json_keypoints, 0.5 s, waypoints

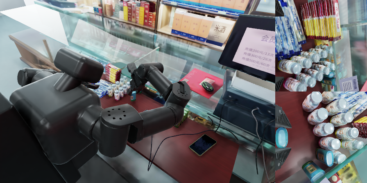R 473 89 90, 21 42 -88, 89 -46 -1, 40. L 370 342 113, 78 -22 -59, -26 -97 2, 108. Camera -178 -465 866, 59 46 -67, 62 -78 0
{"right": {"points": [447.9, 38.8, 195.9, 446.6, 102.9, 90.2, 499.7, 75.4, 89.8]}, "left": {"points": [276.5, 368.7, 183.2, 353.4, 280.6, 114.1, 386.4, 404.0, 111.4]}}

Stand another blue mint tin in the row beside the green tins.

{"right": {"points": [456.0, -83.7, 244.0, 492.2, -34.1, 138.1, 516.6, -76.0, 137.9]}}
